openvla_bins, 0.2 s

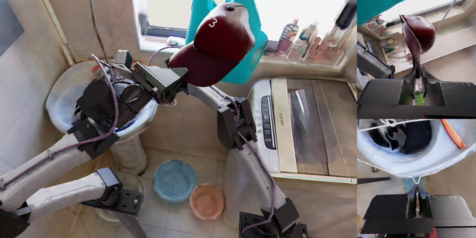R -83 -82 995, -69 18 70, 36 -75 55, 2. L 7 -109 541, 70 -71 12, -12 -28 -95, 12. Camera 1288, 0 -59 -80

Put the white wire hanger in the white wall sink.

123 131 137 127 128 128 0 128 128 128 128 128 128 0
